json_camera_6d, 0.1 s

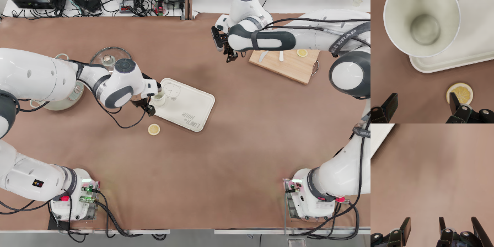R 213 -339 1112, -2 34 94, -25 -91 33, 44. L -198 -62 1060, 2 36 93, 81 54 -22, 74. Camera 1048, -1 -35 -94
{"right": {"position": [0.213, -0.339, 1.112], "rotation": [-0.969, 0.228, -0.099, -0.248, -0.913, 0.325], "gripper": 0.044}, "left": {"position": [-0.198, -0.062, 1.060], "rotation": [0.585, -0.760, 0.282, 0.811, 0.542, -0.221], "gripper": 0.074}}

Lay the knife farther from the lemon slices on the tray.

{"right": {"position": [0.252, -0.351, 1.113], "rotation": [-0.939, 0.313, -0.143, -0.343, -0.879, 0.330], "gripper": 0.044}, "left": {"position": [-0.180, -0.024, 1.042], "rotation": [0.626, -0.736, 0.258, 0.780, 0.585, -0.224], "gripper": 0.074}}
